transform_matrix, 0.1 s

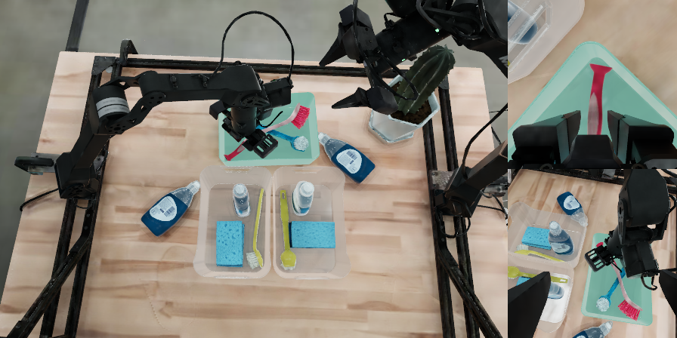R 120 -100 364, -16 66 -73, 97 24 0, 79. L 127 60 38, -17 0 -99, 67 73 -12, 30. Camera -221 19 939, 30 1 -95, 5 -100 0
right matrix: -0.176 0.971 -0.160 0.120 0.711 0.238 0.662 -0.100 0.681 0.003 -0.732 0.364; gripper: 0.079
left matrix: -0.723 0.670 -0.172 0.127 0.680 0.733 -0.001 0.060 0.125 -0.118 -0.985 0.038; gripper: 0.030

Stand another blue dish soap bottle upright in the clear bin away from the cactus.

right matrix: -0.175 0.972 -0.159 0.120 0.712 0.237 0.661 -0.100 0.680 0.002 -0.733 0.364
left matrix: -0.725 0.669 -0.165 0.124 0.681 0.732 -0.023 0.066 0.106 -0.129 -0.986 0.066; gripper: 0.031
